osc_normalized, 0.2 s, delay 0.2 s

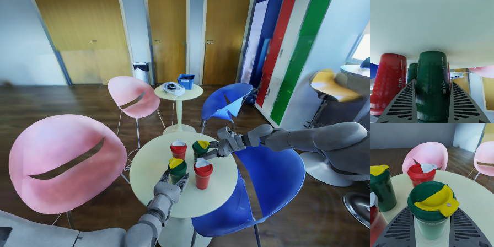R 648 -55 82, 23 81 -54, 96 -27 0, 92. L 509 61 83, 92 -25 -28, 26 96 0, 84. Base. Camera 48 25 662, 84 0 -54, 0 -100 0

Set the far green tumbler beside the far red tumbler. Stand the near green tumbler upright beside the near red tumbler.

[0.000, 0.000, 0.000, 0.000, 0.000, 0.000, -1.00, 0.004, 0.010, -0.003, 0.003, -0.004, 0.001, -0.99, 0.000, 0.000, 0.000]
